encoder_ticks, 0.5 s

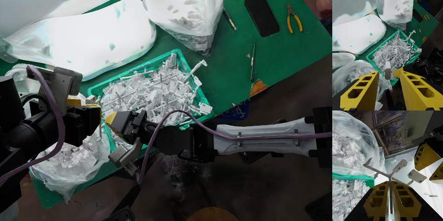R joints 62 93 49 37 18 -70, 270 92 226, 71 69 -11, 29 -15 94, 4. L joints -24 90 106 -74 20 13, 307 111 304, 31 -51 -80, -71 -69 17, 41. Camera 152 0 749, 15 -8 -99, -48 -88 0
2755,3104,2609,2466,2248,1257,4,1776,3076,3250,1209,2278,2196,41

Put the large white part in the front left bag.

2755,3103,2610,2460,2249,1259,0,1764,3084,3211,1251,2265,2175,40
